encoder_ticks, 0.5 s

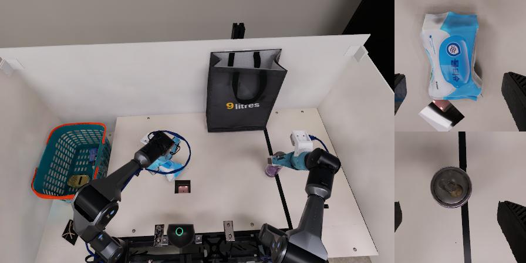R joints -32 64 -58 14 65 -31, 255 -369 348, 45 -1 -89, -2 -100 0, 94. L joints -39 101 -80 13 67 -91, 322 100 263, 23 9 -97, 74 -67 11, 94. Camera -87 -21 1114, 54 -2 -84, -5 -100 -1
1688,2778,1384,2208,2787,1696,94,1605,3197,1143,2201,2806,1012,94

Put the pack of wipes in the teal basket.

1724,2833,1478,2211,2634,1697,95,1599,3299,1124,2212,2794,986,95
